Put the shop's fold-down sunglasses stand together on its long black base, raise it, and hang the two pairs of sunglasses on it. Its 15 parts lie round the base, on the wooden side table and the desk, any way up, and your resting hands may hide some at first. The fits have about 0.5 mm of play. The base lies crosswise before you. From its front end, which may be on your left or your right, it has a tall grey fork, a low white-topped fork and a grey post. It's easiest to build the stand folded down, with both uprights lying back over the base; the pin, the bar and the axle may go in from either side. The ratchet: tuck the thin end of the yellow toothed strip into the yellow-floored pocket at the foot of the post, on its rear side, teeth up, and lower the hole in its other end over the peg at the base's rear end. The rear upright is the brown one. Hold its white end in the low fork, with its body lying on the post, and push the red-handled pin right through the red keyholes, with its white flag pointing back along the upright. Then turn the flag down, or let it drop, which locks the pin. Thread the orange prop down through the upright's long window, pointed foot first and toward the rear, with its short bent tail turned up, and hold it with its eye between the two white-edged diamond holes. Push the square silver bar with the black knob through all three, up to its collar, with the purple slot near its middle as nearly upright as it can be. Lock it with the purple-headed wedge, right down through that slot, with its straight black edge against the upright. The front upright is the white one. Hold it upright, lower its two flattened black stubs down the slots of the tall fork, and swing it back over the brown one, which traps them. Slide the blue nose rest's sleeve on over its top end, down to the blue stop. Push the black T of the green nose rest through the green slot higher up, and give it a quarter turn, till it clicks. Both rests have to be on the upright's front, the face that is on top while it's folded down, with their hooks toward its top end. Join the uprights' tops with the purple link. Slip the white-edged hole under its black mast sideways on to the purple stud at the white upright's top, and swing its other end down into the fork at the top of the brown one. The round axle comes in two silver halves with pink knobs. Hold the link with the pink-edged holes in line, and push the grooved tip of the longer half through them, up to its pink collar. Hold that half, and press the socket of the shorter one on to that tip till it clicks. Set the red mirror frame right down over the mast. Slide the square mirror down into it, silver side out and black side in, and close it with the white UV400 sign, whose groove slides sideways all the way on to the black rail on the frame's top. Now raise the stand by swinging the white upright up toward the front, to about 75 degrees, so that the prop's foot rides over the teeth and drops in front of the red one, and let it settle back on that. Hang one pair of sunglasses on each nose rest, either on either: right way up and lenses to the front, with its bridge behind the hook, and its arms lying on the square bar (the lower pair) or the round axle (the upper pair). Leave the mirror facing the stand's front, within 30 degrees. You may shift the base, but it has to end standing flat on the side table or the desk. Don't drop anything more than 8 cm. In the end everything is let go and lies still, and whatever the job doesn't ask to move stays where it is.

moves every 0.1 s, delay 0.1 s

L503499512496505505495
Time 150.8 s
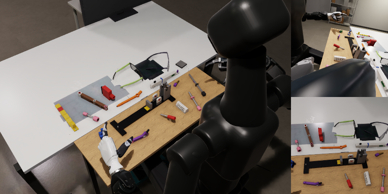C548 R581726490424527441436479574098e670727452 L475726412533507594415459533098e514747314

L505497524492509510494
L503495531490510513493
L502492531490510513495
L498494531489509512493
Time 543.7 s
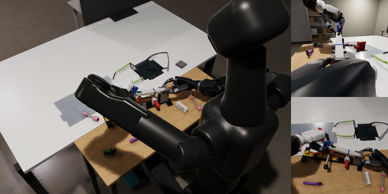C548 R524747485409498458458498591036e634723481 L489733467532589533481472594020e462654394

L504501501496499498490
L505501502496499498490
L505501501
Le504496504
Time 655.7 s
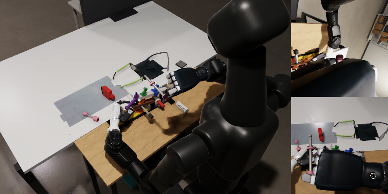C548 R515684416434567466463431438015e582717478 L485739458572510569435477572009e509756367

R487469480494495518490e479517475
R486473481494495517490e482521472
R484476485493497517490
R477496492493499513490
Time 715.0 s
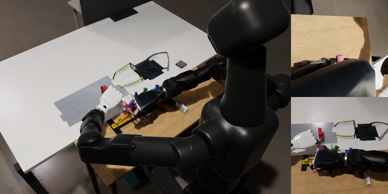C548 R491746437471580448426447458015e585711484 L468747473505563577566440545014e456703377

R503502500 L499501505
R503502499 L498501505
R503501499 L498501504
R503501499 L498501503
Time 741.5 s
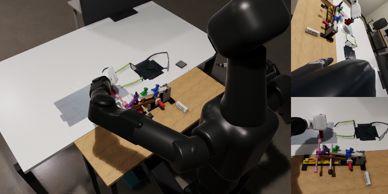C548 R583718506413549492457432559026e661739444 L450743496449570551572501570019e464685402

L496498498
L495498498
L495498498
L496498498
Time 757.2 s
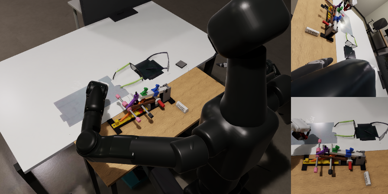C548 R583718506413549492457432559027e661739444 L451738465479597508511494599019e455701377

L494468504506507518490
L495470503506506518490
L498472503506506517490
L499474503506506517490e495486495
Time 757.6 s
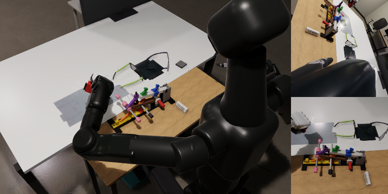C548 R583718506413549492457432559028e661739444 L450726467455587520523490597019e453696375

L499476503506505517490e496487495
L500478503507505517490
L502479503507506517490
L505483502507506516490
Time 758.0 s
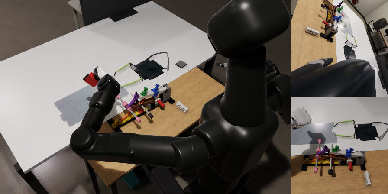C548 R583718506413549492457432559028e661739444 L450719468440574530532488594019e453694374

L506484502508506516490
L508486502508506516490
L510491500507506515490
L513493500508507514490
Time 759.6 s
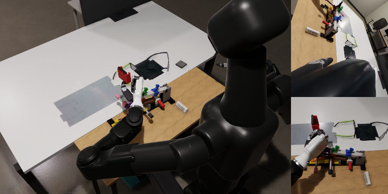C548 R583718506413549492457432559028e661739444 L479712465433494574575492566019e457712365

L525509491504506505490
L520510493502505504490
L515510495502504502490
L510510497501502502490e508515494
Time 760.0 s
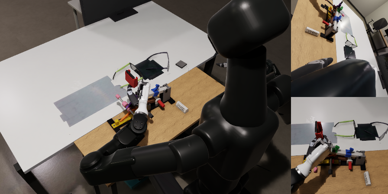C548 R583718506413549492457432559028e661739444 L486714462439486578579494561019e459717363

L508510498501502501490e508515495
L505510498
L504508498501501501490
L505507499
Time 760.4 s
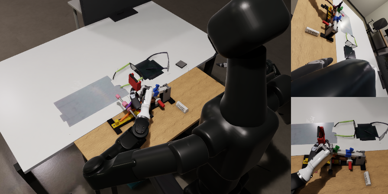C548 R583718506413549492457432559028e661739444 L489718462441484579580495559019e461720361

L506507499501501502490
L506506499
L504504499
L503501500e504506498
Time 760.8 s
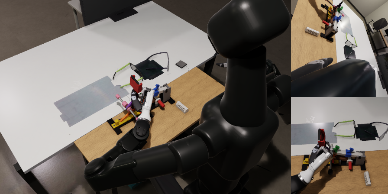C548 R583718506413549492457432559028e661739444 L490720461442483579581496559019e462722360

L502499500e503505498
hold
hold
hold
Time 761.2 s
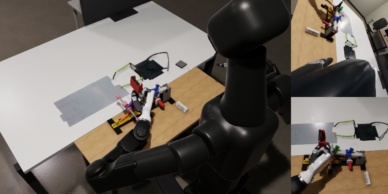C548 R583718506413549492457432559028e661739444 L490721461442483580581496558019e462723360

hold
hold
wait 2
L500503501501501500490
L499506502503502500490
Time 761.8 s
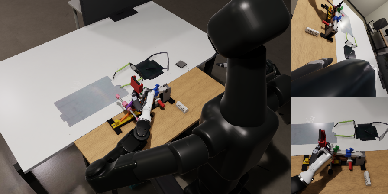C548 R583718506413549492457432559028e661739444 L490720461443482580582496558019e463723360

L499507501
L499508500
L500505500
L500505500e506509496
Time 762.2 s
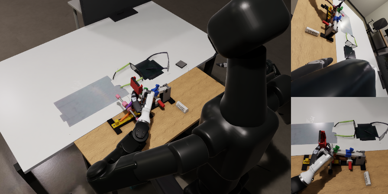C548 R583718506413549492457432559028e661739444 L490722462443480580582495557019e464725359

L500502501e506509496
L498502502
L497501503
L497501504
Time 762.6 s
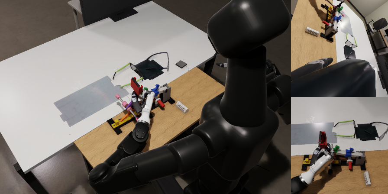C548 R583718506413549492457432559028e661739444 L490723462444480580582495557019e465727359

L498501502497499498490
L500501501494499497490
L500501500493499498490
L499499500494500498490e496495499
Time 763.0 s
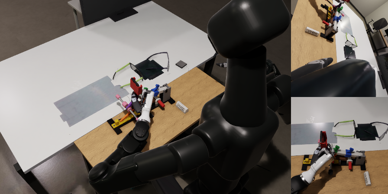C548 R583718506413549492457432559028e661739444 L490725463442489580581497558019e465726359

L499499499496500499490
L499499499
L499499498
L499499499
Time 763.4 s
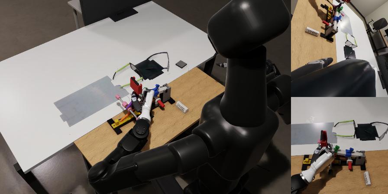C548 R583718506413549492457432559028e661739444 L490725463442491581581498558019e464726360

hold
L499499499
hold
hold
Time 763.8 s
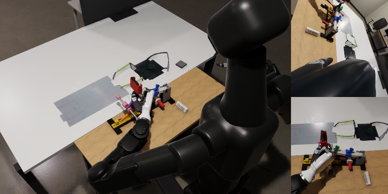C548 R583718506413549492457432559028e661739444 L490725463442491581581498558019e464725360

hold
hold
hold
hold
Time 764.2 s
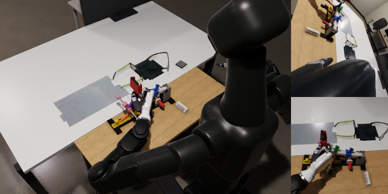C548 R583718506413549492457432559028e661739444 L490724463442491581581498558019e464725359

hold
L499502500498500498490
L498503501495500497490
L499503501494500497490
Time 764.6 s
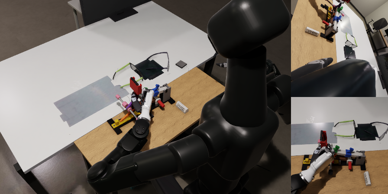C548 R583718506413549492457432559028e661739444 L490726463442497581581498558019e464725360

L499501501496500498490
L500502501
L500505500
L501505500499501500490
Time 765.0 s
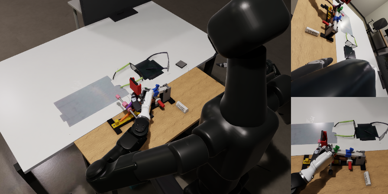C548 R583718506413549492457432559028e661739444 L490727463442500581581499558019e463724360

L501503500
hold
hold
hold
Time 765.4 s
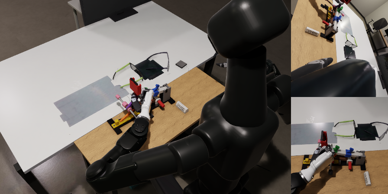C548 R583718506413549492457432559028e661739444 L490727463442500582582499558019e463724360

hold
L500501500500500500519
L500500500500499500519
L500500500500500500514
L501500500500500500505
hold
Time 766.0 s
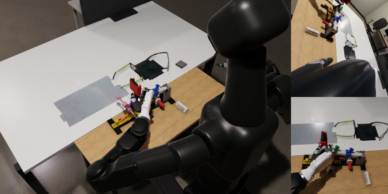C548 R583718506413549492457432559028e660739446 L489727463442500582582499558027e463724360

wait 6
R491503512498500498508 L504499494
R482506523496499495508 L509497487
R476503530495499494505 L512497482
R483497521498499497500 L507499487
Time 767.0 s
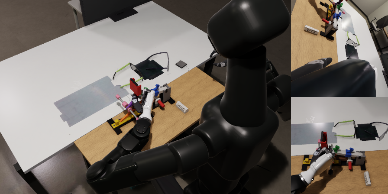C548 R578721513416553488453439563032e657738451 L493726459442500582582498558027e463724359

R482497521499499497512 L507500487
R479503525497499494512 L509499485
R474503529496499494507 L512498482
R482497519498499497500 L507500488
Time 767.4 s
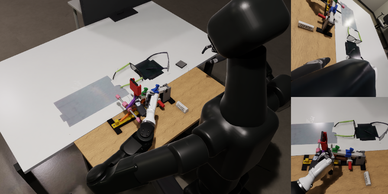C548 R570723522420558484448446566040e650734463 L496725454442501582582498558027e464725356

R481500519498499496509 L507495490501501500500
R478507523497499492509 L508490491502502501500
R474507527496499491506 L510487490503503501500
R482499518499500496500 L505492493
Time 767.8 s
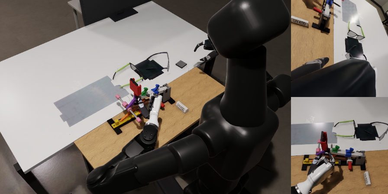C548 R563728530426565480442454568046e643730472 L500721451444498583583497555027e463724355

R482501517499500495513 L505483498503503500500e492489504
R479512520498499491513 L506471501506505500500e489484509
R474514523497499489508 L508460503509507500500
R480504515499499494500 L505473502506504500500
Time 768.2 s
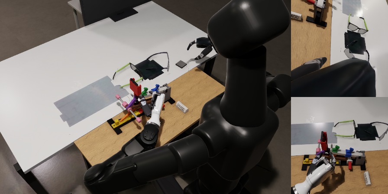C548 R558733537434572479438464570056e636726478 L502714451449493586586493551027e462722356

R482506513499499493509 L501473502505503497500
R483516516499499489509 L499467502505503492500
R481519518499498488505 L498460502506502492500
R481519518500498487500 L496462503505500489500
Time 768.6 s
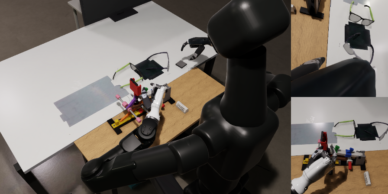C548 R552741544447582477432476570062e625720484 L502701452451494587586481547027e459717360

R483521519500499485500 L494465505504500486500
R486514512500499489500 L496473504504500489500
R490515511501498488500 L496478504502499488500
R495524514502497483500 L495481504500499483500
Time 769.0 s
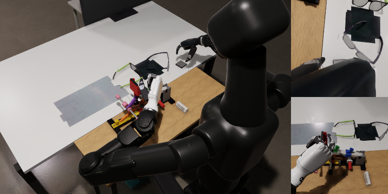C548 R551751550465591477428490569062e615715488 L499693454448503586580465549027e458714364

R496516510501498489500 L498483503502500489500
R496512508501498490500 L498486503501500489500
R503520512502498485500 L495490504498499484500
R503514509501499489500 L493488503499499482500
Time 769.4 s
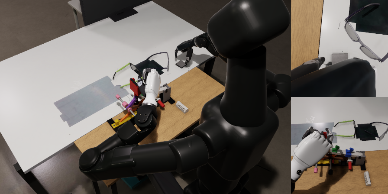C548 R553759554482596478426502568062e609711490 L497690455448513584572453552027e458714367

R494501501501499497500 L495490503499500482500
R494495501 L494494502498499481500e508512508
R498498501 L495495501498499481500e511517508
L496499500498500481500
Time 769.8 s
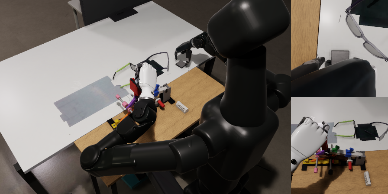C548 R552760554484596478426503567062e605709490 L494687456453531583555437555027e459715370

L496502499497501481500
L494504498496500481500e510516502
Re503495503 L492504498496500481500e513521503
Re503495503 L495506497497500480500
